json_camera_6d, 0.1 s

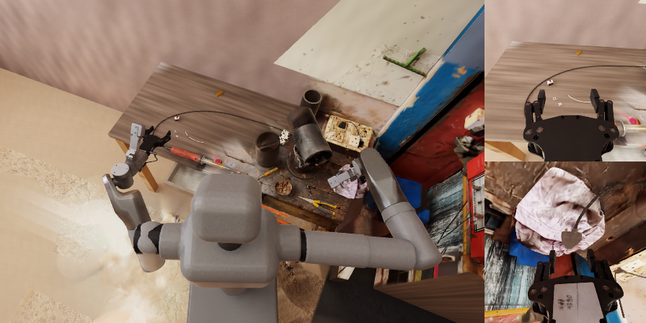R 490 57 1242, 22 21 95, -41 -87 29, 49. L -336 -121 1181, 32 -69 65, 95 27 -17, 70. Camera 1197, 2 -46 -89
{"right": {"position": [0.490, 0.057, 1.242], "rotation": [-0.885, 0.453, 0.106, -0.409, -0.866, 0.289], "gripper": 0.049}, "left": {"position": [-0.336, -0.121, 1.181], "rotation": [0.059, -0.673, -0.737, 0.947, 0.271, -0.173], "gripper": 0.070}}

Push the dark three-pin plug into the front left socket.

{"right": {"position": [0.488, 0.058, 1.246], "rotation": [-0.910, 0.405, 0.086, -0.366, -0.884, 0.290], "gripper": 0.050}, "left": {"position": [-0.336, -0.121, 1.181], "rotation": [0.059, -0.673, -0.737, 0.947, 0.271, -0.173], "gripper": 0.070}}
